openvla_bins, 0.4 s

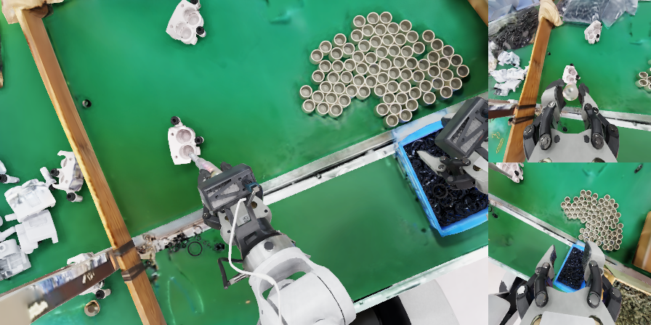R 285 -33 599, -48 -38 79, 64 -77 1, 52. L -46 21 632, -50 -68 54, 86 -45 24, 25. Camera 820, -1 -4 -100

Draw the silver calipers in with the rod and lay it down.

128 128 128 128 128 128 110 134 134 128 127 125 130 0
